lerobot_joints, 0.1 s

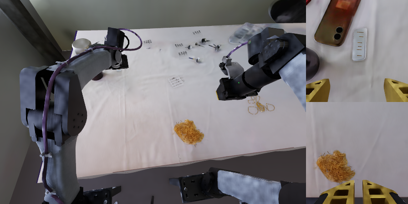R joints -16 82 79 -74 -4 -16, 276 -300 209, 24 0 -97, 0 -100 0, 5. L joints -17 132 109 -29 -16 -16, 578 101 108, 66 9 -75, 10 -99 -4, 57. Camera 57 3 584, 50 -11 -86, -12 -99 6
{"right_j1.pos": -16.4, "right_j2.pos": 81.8, "right_j3.pos": 78.9, "right_j4.pos": -73.7, "right_j5.pos": -4.0, "right_j6.pos": -16.2, "right_grip.pos": 5, "left_j1.pos": -17.2, "left_j2.pos": 131.6, "left_j3.pos": 109.0, "left_j4.pos": -28.7, "left_j5.pos": -16.4, "left_j6.pos": -16.4, "left_grip.pos": 61}

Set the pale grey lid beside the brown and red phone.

{"right_j1.pos": -16.4, "right_j2.pos": 81.8, "right_j3.pos": 78.9, "right_j4.pos": -73.7, "right_j5.pos": -4.0, "right_j6.pos": -16.2, "right_grip.pos": 4, "left_j1.pos": -17.1, "left_j2.pos": 132.3, "left_j3.pos": 109.7, "left_j4.pos": -25.5, "left_j5.pos": -16.4, "left_j6.pos": -16.3, "left_grip.pos": 62}
